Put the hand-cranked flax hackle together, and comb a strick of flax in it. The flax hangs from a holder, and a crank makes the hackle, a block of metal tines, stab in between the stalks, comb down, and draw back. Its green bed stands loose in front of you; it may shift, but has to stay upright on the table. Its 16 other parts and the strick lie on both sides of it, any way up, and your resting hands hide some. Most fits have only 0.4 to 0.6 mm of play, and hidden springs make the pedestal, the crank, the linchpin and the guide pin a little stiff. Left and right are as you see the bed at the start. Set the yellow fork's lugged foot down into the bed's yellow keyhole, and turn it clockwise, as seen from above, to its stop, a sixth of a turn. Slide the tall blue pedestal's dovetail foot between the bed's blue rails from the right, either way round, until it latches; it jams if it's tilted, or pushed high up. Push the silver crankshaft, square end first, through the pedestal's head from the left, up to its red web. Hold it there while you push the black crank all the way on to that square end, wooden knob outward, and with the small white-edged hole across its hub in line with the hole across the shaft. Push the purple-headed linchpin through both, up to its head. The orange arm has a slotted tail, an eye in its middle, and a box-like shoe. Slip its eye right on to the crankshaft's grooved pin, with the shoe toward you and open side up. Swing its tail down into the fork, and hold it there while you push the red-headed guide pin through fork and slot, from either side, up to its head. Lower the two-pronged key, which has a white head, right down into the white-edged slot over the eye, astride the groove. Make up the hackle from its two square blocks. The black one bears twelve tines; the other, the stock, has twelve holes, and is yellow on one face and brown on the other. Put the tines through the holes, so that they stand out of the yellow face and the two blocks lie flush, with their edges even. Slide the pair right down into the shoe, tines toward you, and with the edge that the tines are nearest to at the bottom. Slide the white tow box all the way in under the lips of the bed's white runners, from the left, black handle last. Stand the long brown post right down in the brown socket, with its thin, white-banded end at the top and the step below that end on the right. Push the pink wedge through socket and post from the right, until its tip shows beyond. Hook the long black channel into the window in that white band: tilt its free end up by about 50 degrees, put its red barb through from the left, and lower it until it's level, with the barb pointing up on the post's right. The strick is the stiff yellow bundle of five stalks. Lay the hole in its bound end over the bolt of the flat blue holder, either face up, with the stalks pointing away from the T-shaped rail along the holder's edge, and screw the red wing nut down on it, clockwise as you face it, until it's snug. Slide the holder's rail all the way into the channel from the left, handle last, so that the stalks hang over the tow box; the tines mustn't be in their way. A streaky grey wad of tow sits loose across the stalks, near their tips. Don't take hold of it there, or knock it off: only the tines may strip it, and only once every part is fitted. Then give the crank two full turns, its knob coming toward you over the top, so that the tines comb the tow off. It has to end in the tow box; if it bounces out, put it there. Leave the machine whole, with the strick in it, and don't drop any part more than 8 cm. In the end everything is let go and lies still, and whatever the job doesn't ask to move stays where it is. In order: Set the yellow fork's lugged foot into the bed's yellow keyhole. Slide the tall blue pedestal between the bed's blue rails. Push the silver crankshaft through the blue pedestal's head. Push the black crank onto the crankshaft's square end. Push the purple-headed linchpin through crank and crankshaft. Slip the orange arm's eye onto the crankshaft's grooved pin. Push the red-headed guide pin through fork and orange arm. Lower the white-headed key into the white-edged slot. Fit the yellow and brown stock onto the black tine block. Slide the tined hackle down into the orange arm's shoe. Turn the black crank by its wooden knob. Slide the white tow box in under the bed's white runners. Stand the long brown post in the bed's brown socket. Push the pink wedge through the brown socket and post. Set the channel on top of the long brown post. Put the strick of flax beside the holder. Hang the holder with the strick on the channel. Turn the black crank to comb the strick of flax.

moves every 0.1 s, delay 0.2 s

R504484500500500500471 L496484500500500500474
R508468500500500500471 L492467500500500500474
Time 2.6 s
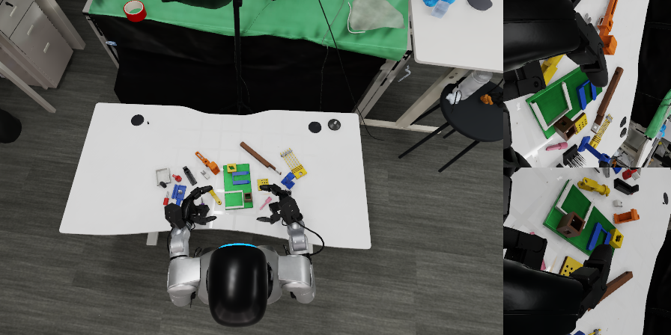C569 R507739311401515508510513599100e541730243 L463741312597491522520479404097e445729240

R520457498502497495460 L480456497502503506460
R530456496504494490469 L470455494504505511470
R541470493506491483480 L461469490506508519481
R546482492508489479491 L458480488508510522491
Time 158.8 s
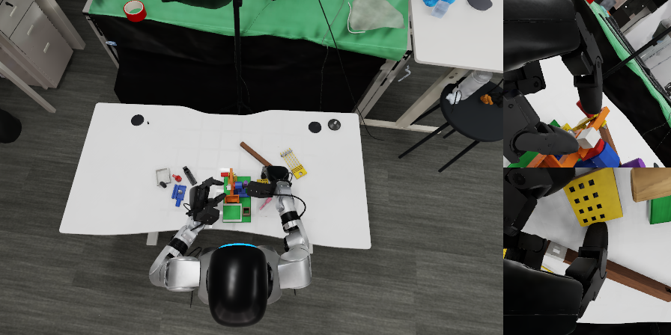C569 R513766338475596492473501596044e537728275 L472743324577548542519547414028e432724255

R502485500
R502493500
R503499499
R503500500
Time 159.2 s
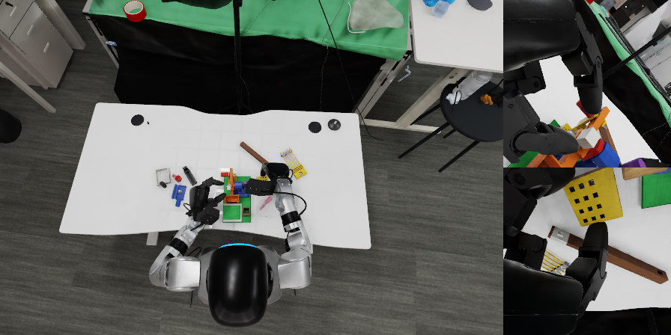C569 R513761337475596492473501596044e538728274 L472743324577548542519547414028e432724255

R503500500
R504501499
R503501499
hold
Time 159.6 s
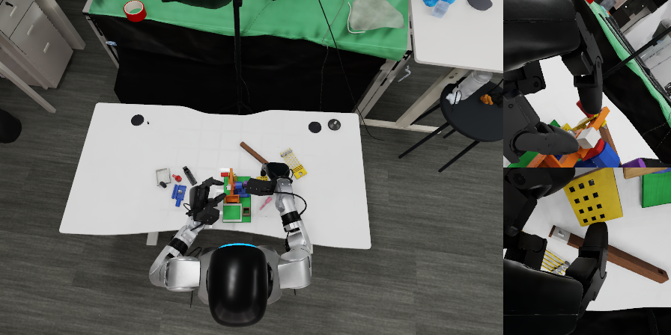C569 R514760337475597492473501596044e538728274 L472743324577548542519547414028e432724255

hold
hold
R510491494500503500490
R520483488500506499490
R528477484500509499490
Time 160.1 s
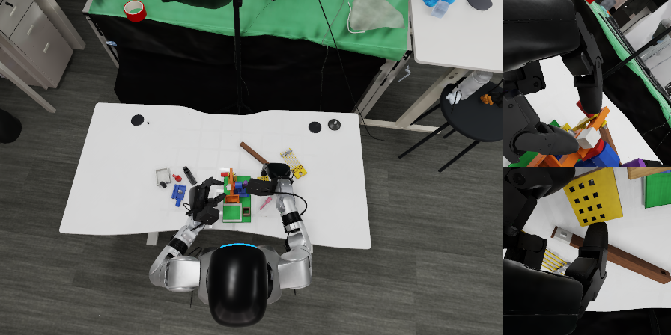C569 R515760337475597492474502597044e539728273 L472743324577548542519547414028e432724255

R529476484500510500490
R525480487500508501490
R523487488500508500490
R522493488500508500490
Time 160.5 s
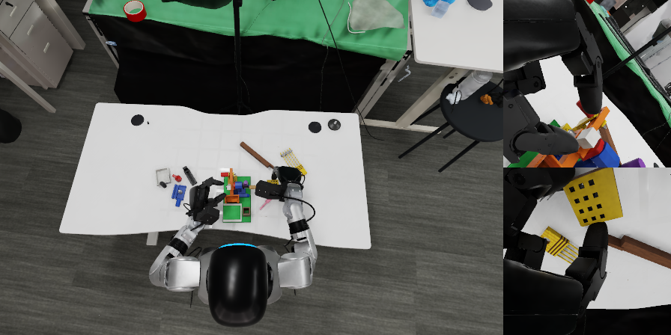C569 R525753331476597494485503599044e543729267 L472743324577548542519547414028e432724255

R521496488500507500490
R516497492500505500490
R513500494500504500490
R511502494500504501490
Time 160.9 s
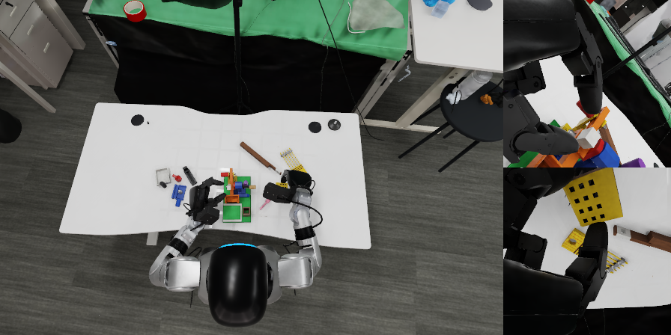C569 R532751327476597496493503600044e546729262 L472743324577548542519547414028e432724255

R510503494500503501490
R508502496500503500490
R505505498
R503507498
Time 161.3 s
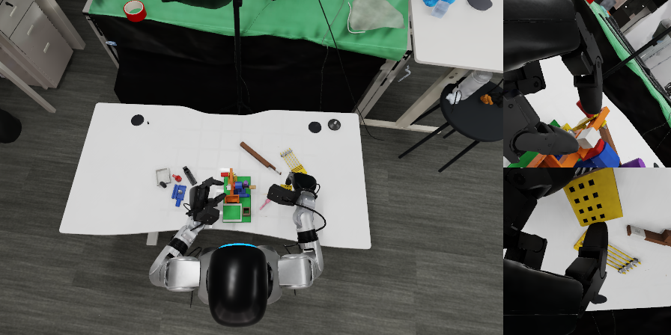C569 R535752325475597496497503600044e547729260 L472743324577548542519547414028e432724255

R502510498
R501509498
R500506499
R500504498
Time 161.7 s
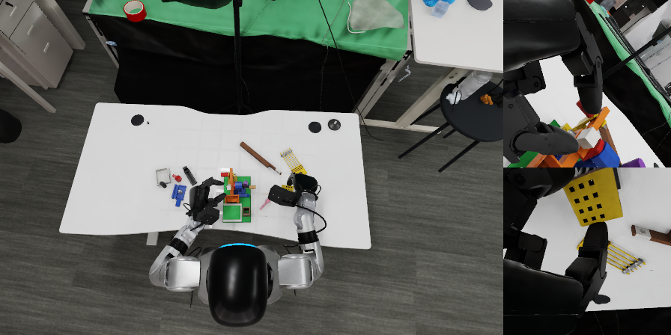C569 R536754325476597498498502600044e547729259 L472743324577548542519547414028e432724255

R499503498
R499503499
R499503499
R500502499
hold
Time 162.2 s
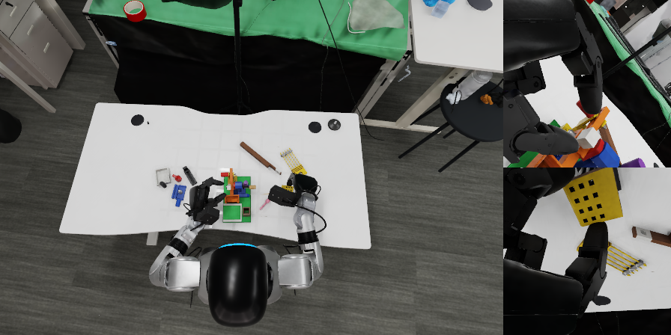C569 R536754325476597497498502600044e547729259 L472743324577548542519547414028e432724255

hold
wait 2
R500504499
R500506500501500501490
R500506500
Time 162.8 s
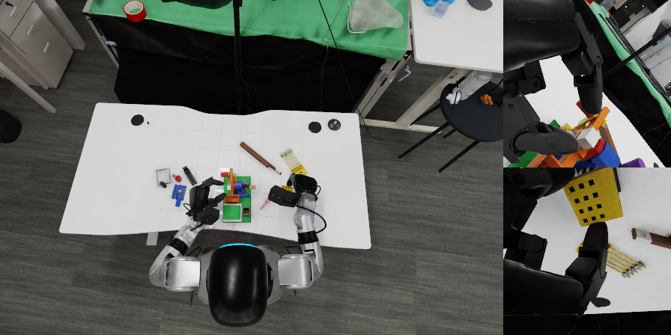C569 R536755325476597497498503600044e547729259 L472743324577548542519547414028e432724255

R499506501
R500507501
R500506501
R500506500
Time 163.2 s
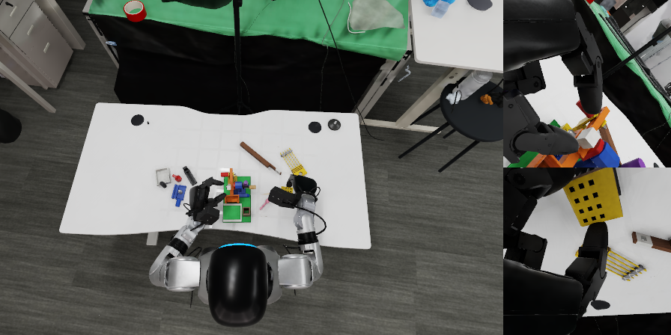C569 R536757325475597497498502600044e546729258 L472743324577548542519547414028e432724255

R500507500
R499506500
R499507500
R499507500
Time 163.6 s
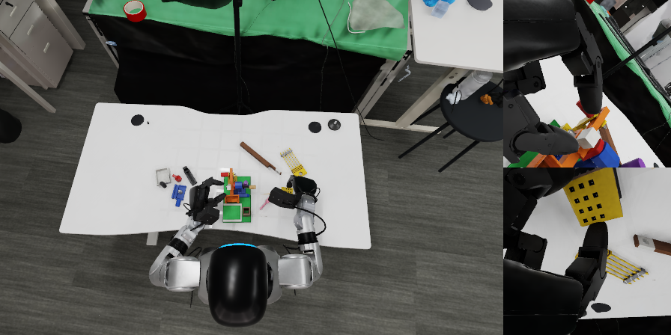C569 R537760325475597497498502600044e546729258 L472743324577548542519547414028e432724255

R499507500
R498507500
R498508500
R498506500
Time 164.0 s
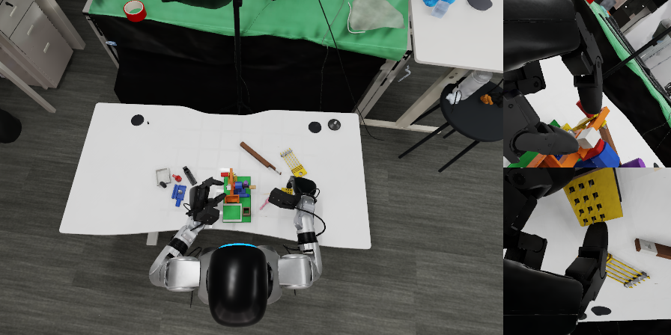C569 R537762325475597498498502600044e546730258 L472743324577548542519547414028e432724255

R499506500
R498507500
R498507500
R498507500
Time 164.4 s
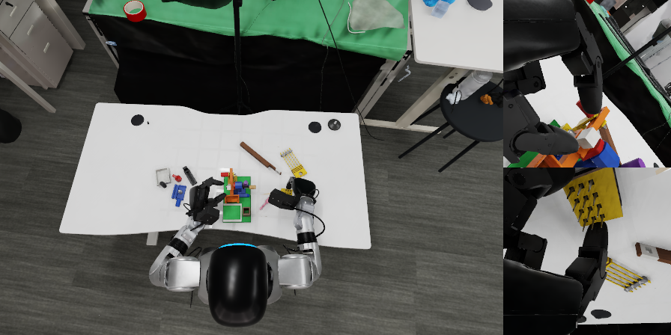C569 R537764325475597497498502600044e545730258 L472743324577548542519547414028e432724255

R499507501
R498506501
R498503501
R498501501
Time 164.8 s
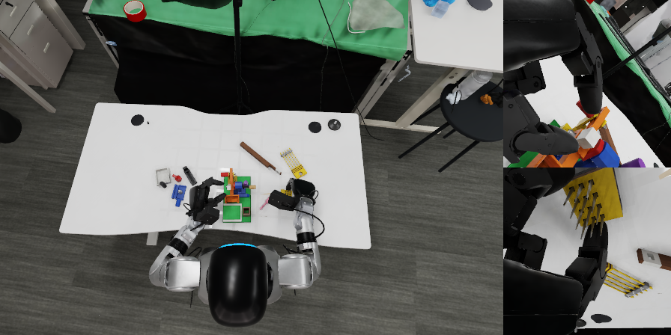C569 R537767325475597498498502600044e545730258 L472743324577548542519547414029e432724255

R500500500
hold
hold
hold
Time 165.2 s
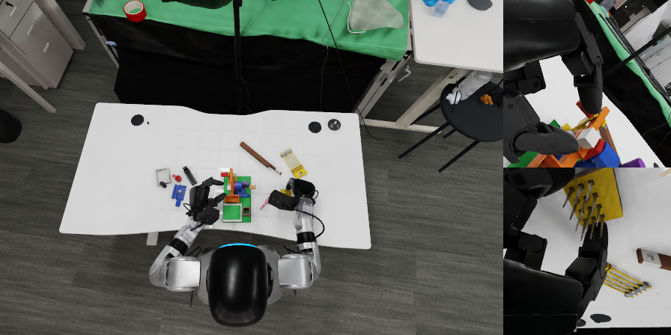C569 R537767325475597498498502600044e545730258 L472743324577548542519547414029e432724255

R500500500500500500524
R500500500500500500524
R500500500500500500521
R500499501501500499514
R500499501501500500510
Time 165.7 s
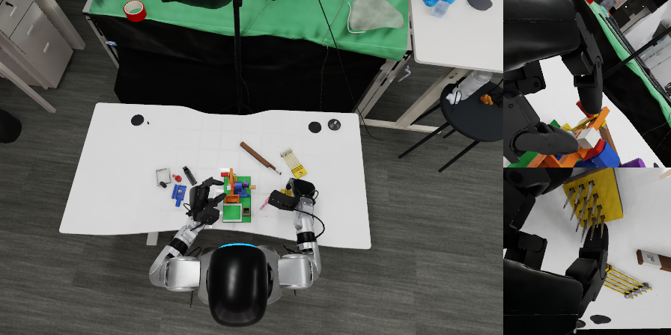C569 R537767325475597497498502600053e545730258 L472743324577548542519547414029e432724255

R500499501501500500507
R500499500500500500506
R500500500500500500505
R500500500500500500505
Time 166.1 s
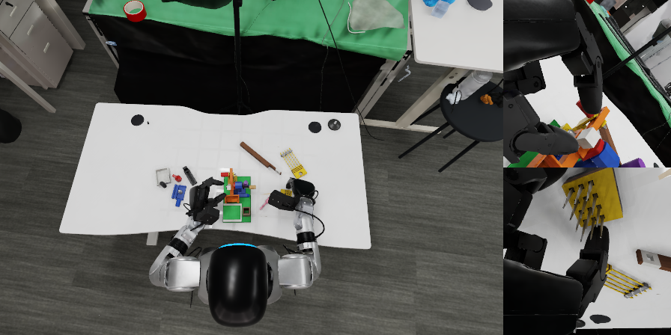C569 R536767325475597498497502600058e545730258 L472743324577548542519547414029e432724255

R502493500500500500505
R504487500500500500505
R505483500500501500505
R505484500500501500505
R504490500500501500505
R503496500
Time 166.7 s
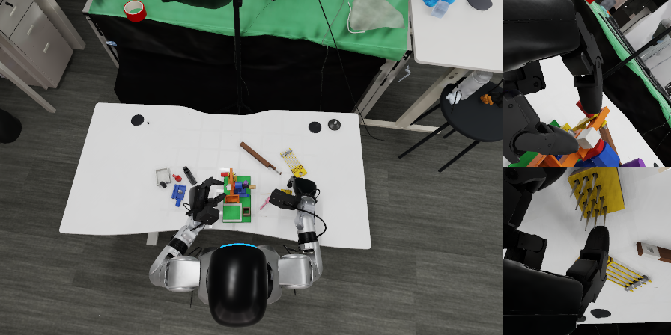C569 R537762325475597498497502600058e546729258 L472743324577548542519547414029e432724255

hold
hold
hold
R515490500500500500486
R529481500500500500486
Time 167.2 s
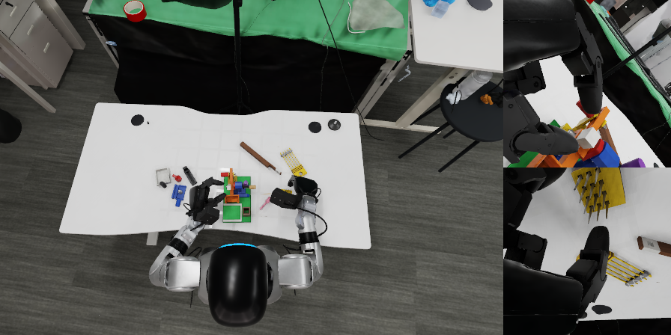C569 R538761325475597498497501600059e548728258 L472743324577548542519547414029e432724255

R530477500503492496476
R523478499506484494480
R508487498509477491488
R497494498510475491500
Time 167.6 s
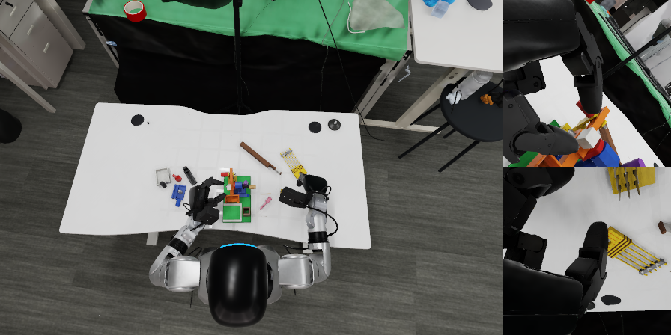C569 R548754325481598499489499599038e553725258 L472743324577548542519547414029e432724255

R490499498511474490500
R489500498511473489500
R490502497510473488500
R490502496510473488500
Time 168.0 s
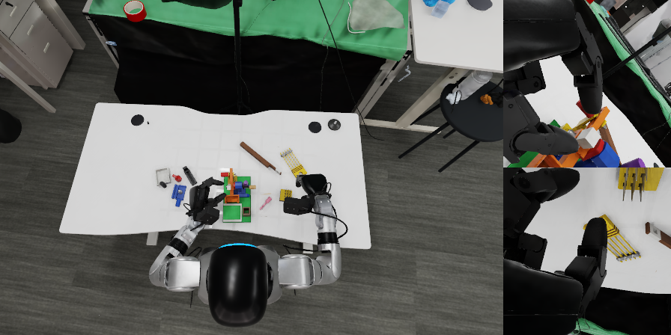C569 R545752325492599508458489590035e558721257 L472743324577548542519547414029e432724255

R490501497510473488500
R490500498511473488500
R490500498511474488500
R490501497510474489500
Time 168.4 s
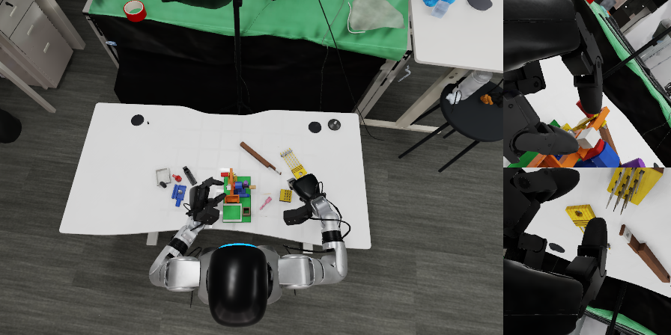C569 R541752324503598520429488569035e562718258 L472743324577548542519547414029e432724255

R491501498510474488500
R492501498510474488500
R492502497510474488500
R492503498510474488500
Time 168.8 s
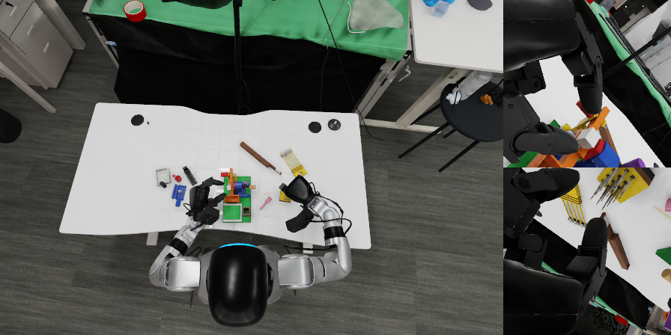C569 R537752323507593535409492540035e563715261 L472743324577548542519547414029e432724255

R495511499507482491500
R498520499504490495500
R502516500501497498500
R503508502
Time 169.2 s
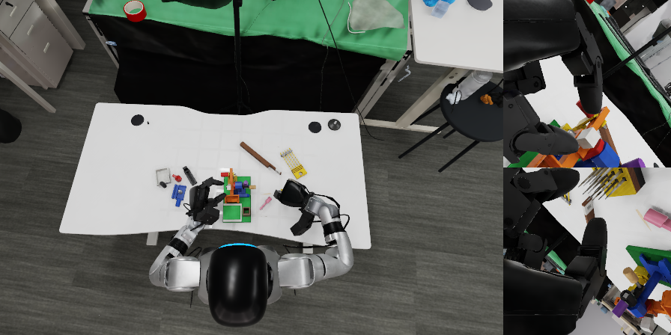C569 R534756321507589545401500515035e564714263 L472743324577548542519547414029e432724255

R503500503
R503499504
R503499504
R503499503
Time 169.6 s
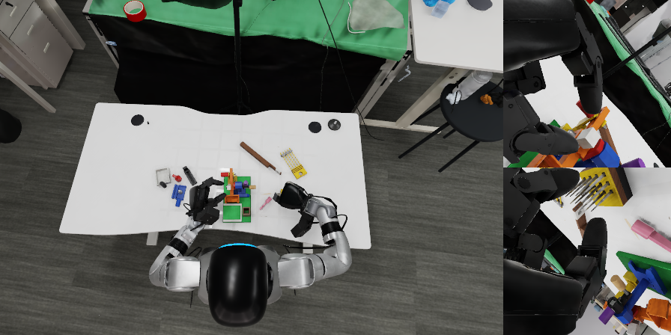C569 R534758321507589545401501514035e563715264 L472743324577548542519547414029e432724255

R502499502
R501498502
R501499501
hold
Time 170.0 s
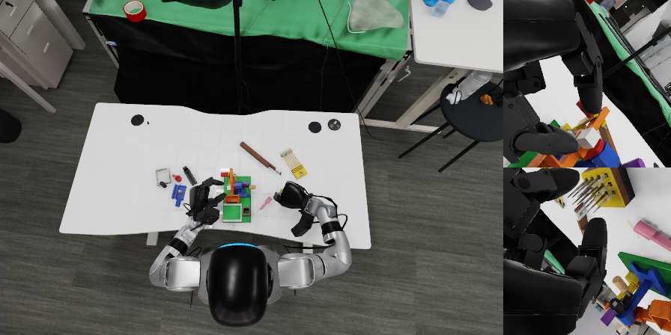C569 R534758321508589545401501515035e563715264 L472743324577548542519547414029e432724255

hold
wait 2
R499506504
R499513508501500500500
R500516509
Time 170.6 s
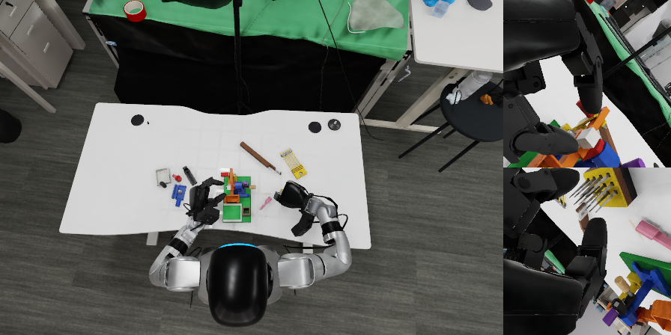C569 R534758322507589546401500515035e563715265 L472743324577548542519547414029e432724255

R503517505
R502511502499500499467
R501506500499500499467
R500502499500499499479
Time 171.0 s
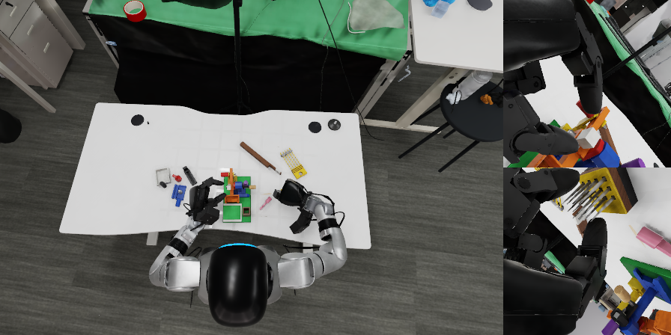C569 R534763325507588546401499516023e561716267 L472743324577548542519547414029e432724255

R500501499500499499487
R500501499500499499487
R500501499500499499487
R500492499
R500482499
R498476499
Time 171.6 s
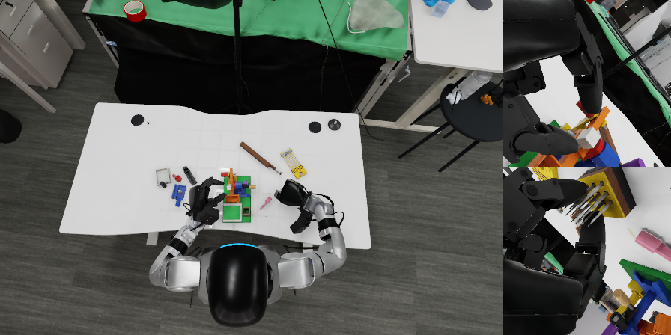C569 R535762325508588546401501516016e561716267 L472743324577548542519547414029e432724255

R498474500
R498483500
R499491500
R500497500
